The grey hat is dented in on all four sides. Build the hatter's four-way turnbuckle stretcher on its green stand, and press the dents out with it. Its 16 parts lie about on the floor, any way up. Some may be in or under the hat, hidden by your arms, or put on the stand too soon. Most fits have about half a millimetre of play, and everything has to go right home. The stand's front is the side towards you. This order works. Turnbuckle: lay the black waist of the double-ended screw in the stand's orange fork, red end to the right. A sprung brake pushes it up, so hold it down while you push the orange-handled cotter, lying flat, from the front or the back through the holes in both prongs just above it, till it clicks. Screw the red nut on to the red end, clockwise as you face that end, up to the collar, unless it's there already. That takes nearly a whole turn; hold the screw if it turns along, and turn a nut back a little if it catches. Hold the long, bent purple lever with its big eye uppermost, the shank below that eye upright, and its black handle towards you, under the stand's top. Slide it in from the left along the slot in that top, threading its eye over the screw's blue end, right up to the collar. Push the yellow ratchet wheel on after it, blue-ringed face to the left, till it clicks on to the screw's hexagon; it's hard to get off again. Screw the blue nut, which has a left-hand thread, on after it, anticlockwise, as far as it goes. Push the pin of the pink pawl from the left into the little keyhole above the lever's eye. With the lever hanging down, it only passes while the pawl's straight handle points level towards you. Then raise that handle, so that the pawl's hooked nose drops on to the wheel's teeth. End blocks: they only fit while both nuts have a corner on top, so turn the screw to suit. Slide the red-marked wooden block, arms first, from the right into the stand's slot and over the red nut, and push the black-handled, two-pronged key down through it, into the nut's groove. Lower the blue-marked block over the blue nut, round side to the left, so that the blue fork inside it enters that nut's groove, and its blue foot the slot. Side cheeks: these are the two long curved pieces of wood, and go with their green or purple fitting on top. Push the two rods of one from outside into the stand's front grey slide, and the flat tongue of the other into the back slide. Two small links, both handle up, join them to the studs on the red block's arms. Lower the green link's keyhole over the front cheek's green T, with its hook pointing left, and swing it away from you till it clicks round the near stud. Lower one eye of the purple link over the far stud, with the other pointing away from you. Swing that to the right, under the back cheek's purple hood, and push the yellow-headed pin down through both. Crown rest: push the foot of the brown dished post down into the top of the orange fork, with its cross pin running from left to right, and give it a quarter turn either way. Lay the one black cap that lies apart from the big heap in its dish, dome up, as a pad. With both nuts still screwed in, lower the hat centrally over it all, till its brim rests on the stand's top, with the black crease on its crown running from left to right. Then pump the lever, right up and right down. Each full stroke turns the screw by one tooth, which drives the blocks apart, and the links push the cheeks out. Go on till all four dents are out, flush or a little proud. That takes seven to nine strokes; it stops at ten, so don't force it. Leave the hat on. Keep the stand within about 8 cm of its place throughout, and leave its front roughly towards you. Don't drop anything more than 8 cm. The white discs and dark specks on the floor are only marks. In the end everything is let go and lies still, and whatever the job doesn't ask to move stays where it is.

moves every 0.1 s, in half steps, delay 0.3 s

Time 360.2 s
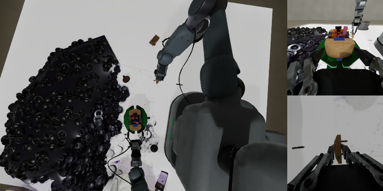C583 R529783320494597475402500522022e567629361 L484756225495527596600500505092e512661107

R491482456500494500490 L499452461496510498500
R491482452 L489454457496508500500
R490482450498496501490 L492454460496510500500
R491482452498496501490 L496448456496512500500
